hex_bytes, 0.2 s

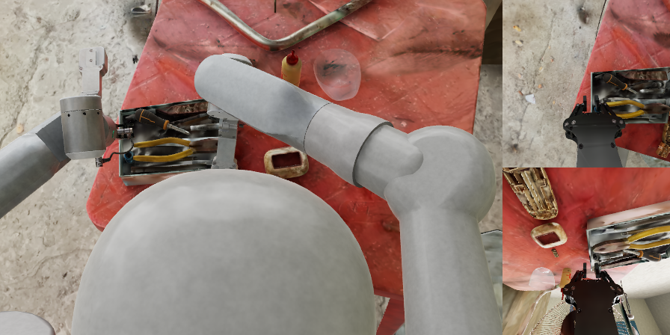R -31 1023 554, -1 95 30, -99 -4 12, 19. L -253 1026 526, -5 91 42, 99 0 11, 19. Camera 1108, 0 91 41, 100 0 0

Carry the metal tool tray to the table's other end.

81F7FF84982277B6DCBCB7EC80883A800800800BC2
